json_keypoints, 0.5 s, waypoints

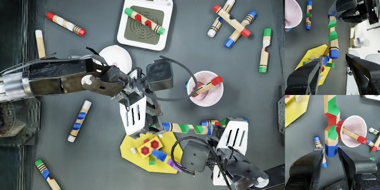R -38 -137 191, 39 25 -89, 92 -17 36, 22. L -12 -13 241, -39 -64 -66, -80 -12 59, 38. Camera 7 -5 863, 7 6 -100, 0 -100 -6
{"right": {"points": [-84.7, -167.0, 297.0, -57.0, -133.5, 183.2, -18.8, -140.6, 198.0]}, "left": {"points": [35.4, 63.5, 320.9, -35.0, -16.3, 258.4, 11.0, -9.1, 224.1]}}

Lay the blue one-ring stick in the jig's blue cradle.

{"right": {"points": [-84.7, -167.2, 296.7, -47.2, -135.6, 186.8, -28.8, -138.9, 193.9]}, "left": {"points": [27.1, 47.7, 302.3, -43.8, -31.0, 238.9, 2.4, -24.0, 204.8]}}
